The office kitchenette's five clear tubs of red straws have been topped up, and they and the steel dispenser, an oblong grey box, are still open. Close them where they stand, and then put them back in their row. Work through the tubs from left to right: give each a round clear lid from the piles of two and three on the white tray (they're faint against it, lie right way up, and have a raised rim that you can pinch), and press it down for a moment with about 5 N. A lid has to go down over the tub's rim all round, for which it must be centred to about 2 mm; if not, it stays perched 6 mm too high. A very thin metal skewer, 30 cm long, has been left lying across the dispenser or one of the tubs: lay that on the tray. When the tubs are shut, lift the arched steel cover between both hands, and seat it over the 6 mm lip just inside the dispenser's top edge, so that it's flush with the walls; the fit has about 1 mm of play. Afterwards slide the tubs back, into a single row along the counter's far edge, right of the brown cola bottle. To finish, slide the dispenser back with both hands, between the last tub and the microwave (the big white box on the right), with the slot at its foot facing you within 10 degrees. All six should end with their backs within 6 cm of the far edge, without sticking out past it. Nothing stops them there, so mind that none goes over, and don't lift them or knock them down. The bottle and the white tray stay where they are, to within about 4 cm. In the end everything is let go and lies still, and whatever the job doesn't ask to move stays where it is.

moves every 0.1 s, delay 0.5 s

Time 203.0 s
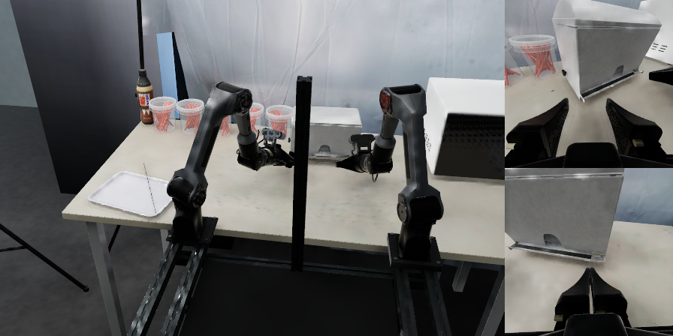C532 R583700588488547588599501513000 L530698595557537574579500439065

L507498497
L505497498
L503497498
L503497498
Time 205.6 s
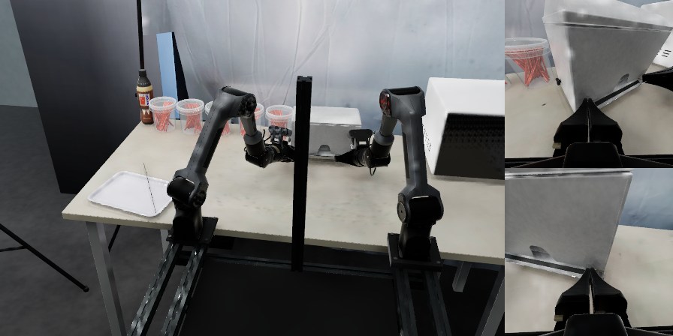C532 R584700598488547588599501514000 L536698606559533574578499438000

R505498520500503500500 L505499530
R512498528500503500500 L509499528
R519497534500503500500 L512499522
R525496534500503500500 L511499514499499502500
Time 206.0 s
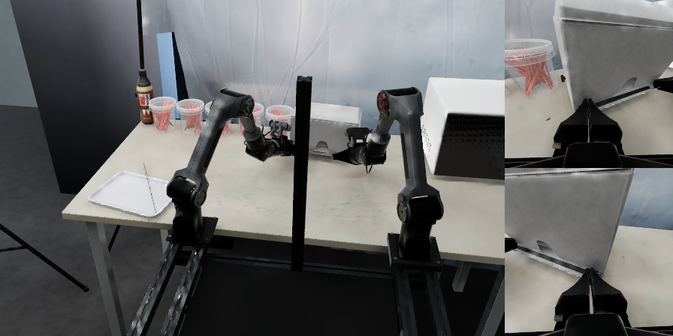C532 R582700602489547588599501512000 L537699618558533574579499438000

R524496530 L509500508
R519496522500502500500 L506501505
R515496519 L506500506
R512497518501502500500 L505500507
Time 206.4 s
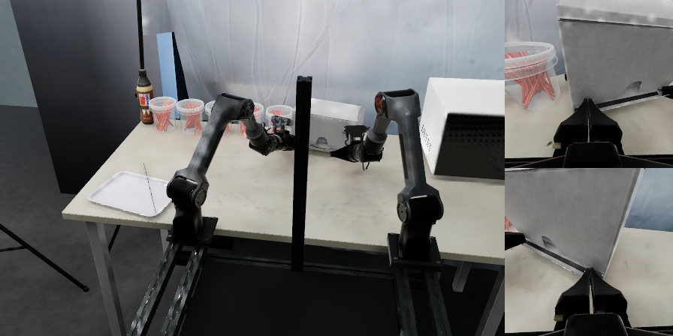C532 R583701609491547588600501510000 L540698628558533574579499439000

R511497517 L504500507
R510496515 L503500506
R510497513 L503500505
R510497512500502500500 L503499505
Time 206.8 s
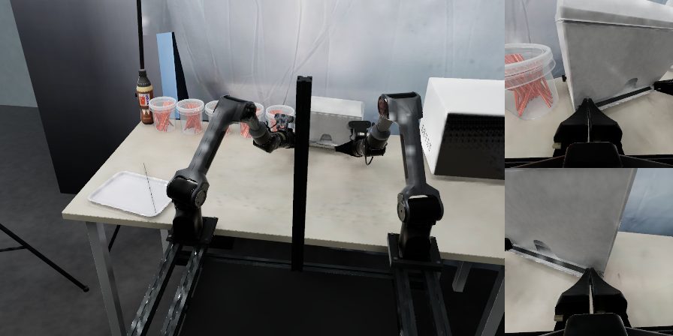C532 R588701616492548588600501508000 L542699630557533575580498440000

R510497511 L503499505
R509497511 L503499505
R509497509 L502500504
R508497506 L501499503
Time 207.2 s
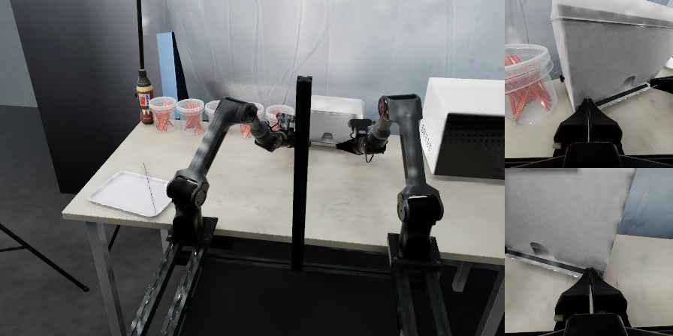C532 R590701620493547588600501508000 L543699632557534575580499440000

R507497504
R507497504
R506497504
R506497503
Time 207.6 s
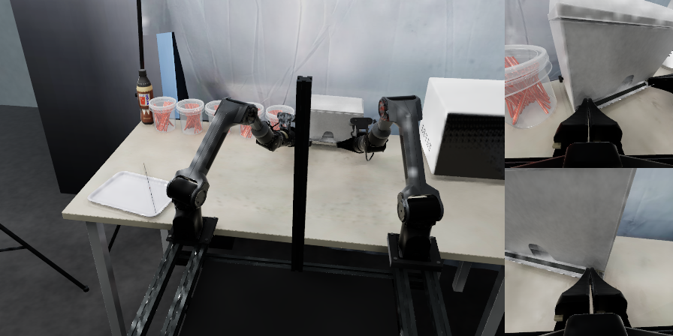C532 R591701623494547588600501507000 L544699633557534575580499440000

R506497502
R504498502
R503498502
R501498501
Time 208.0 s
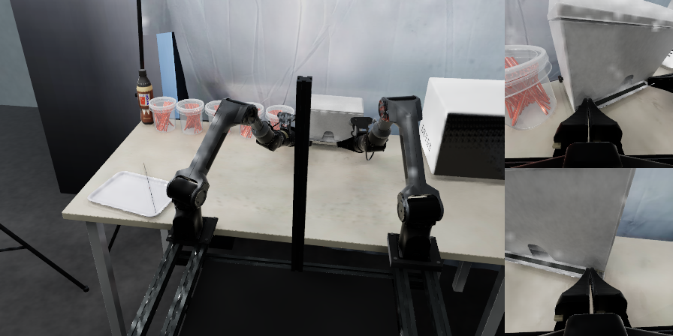C532 R591701623494547588600501507000 L544699633557534575580499440000

R500498501
R499498501
hold
hold
